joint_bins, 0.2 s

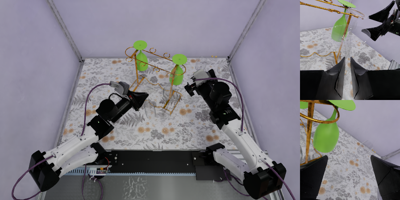R joints 20 51 44 2 -1 -29, 331 -202 298, 94 34 -9, 34 -81 48, 90. L joints -44 49 35 21 2 -20, 237 50 296, 70 -71 11, -70 -64 32, 9. Camera -169 19 940, 50 1 -86, 1 -100 -1

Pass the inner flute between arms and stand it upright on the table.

141 119 133 119 134 119 254 128 124 132 118 133 113 0
